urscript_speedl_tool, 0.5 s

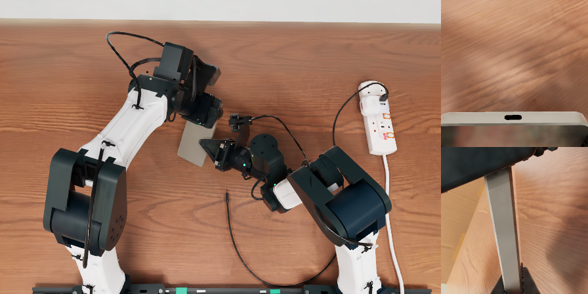R -38 823 330, -84 24 48, 46 79 41, 8. L -31 787 404, 44 85 30, 82 -25 -51, 78. Camera 904, 0 93 36, 100 0 0

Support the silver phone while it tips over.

speedl(in_tool([-0.001, 0.000, 0.000, -0.01, 0.00, 0.01]), a=5) # right
rq_move(255) # right
speedl(in_tool([-0.001, 0.002, -0.001, 0.00, 0.01, 0.00]), a=5) # left
rq_move(75) # left
